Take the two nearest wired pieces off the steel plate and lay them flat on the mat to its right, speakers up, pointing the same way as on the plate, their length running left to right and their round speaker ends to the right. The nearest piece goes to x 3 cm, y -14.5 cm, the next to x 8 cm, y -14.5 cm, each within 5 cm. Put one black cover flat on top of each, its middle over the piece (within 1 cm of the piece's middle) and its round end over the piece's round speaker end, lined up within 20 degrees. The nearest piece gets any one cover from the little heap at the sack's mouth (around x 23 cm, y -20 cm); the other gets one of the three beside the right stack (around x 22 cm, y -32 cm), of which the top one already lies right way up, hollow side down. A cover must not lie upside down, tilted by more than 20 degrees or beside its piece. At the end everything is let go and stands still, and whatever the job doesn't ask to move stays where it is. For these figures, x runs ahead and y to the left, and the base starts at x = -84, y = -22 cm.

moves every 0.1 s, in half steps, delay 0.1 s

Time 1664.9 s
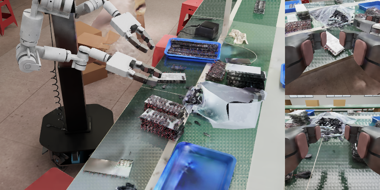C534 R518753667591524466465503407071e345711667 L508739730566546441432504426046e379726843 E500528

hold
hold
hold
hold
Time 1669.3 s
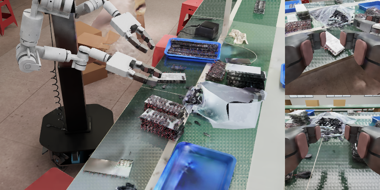C534 R518753667591524466465503407071e345711667 L508739730566546441432504426048e379726843 E500528

hold
hold
hold
hold
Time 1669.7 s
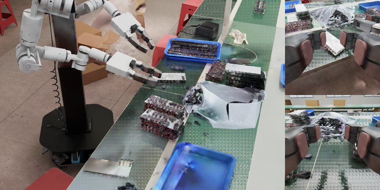C534 R518753667591524466465503407071e345711667 L508739730566546441432504426046e379726843 E500528

hold
hold
hold
hold
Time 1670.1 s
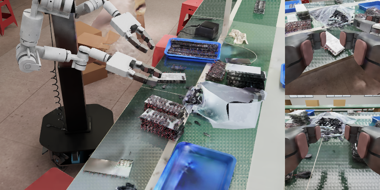C534 R518753667591524466465503407071e345711667 L508739730566546441432504426046e379726843 E500528

hold
hold
hold
hold
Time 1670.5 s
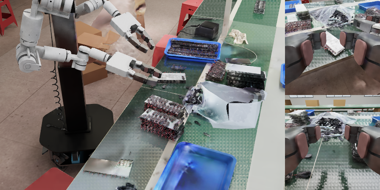C534 R518753667591524466465503407071e345711667 L508739730566546441432504426046e379726843 E500528

hold
hold
hold
hold
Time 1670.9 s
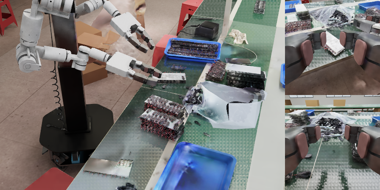C534 R518753667591524466465503407071e345711667 L508739730566546441432504426045e379726843 E500528

hold
hold
hold
hold
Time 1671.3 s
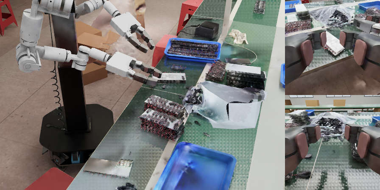C534 R518753667591524466465503407071e345711667 L508739730566546441432504426045e379726843 E500528

hold
hold
hold
hold
